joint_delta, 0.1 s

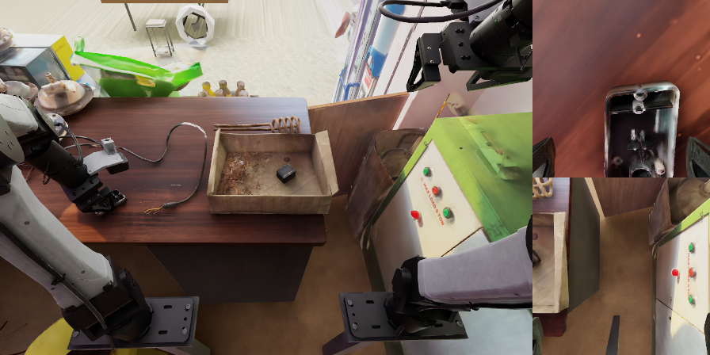R joints -12 78 99 -85 -7 -12, 274 -279 317, 45 2 -89, 3 -100 -1, 98. L joints 34 102 59 -44 8 82, 269 394 28, 13 -9 -99, -73 -68 -3, 82. Camera -96 12 550, 62 -2 -78, -2 -100 1

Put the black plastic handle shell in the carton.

L497508475515497497499
